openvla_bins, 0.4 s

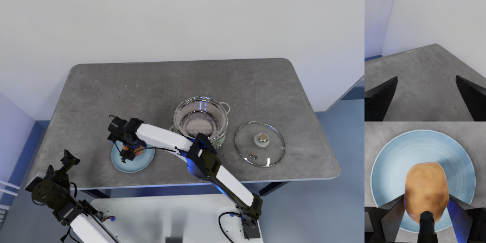R -211 120 870, -20 40 89, 39 -81 45, 56. L -471 146 755, -45 -61 65, 73 -67 -13, 88. Camera 867, -1 -52 -85

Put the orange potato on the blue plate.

128 137 139 128 130 128 48 128 128 128 128 128 128 255
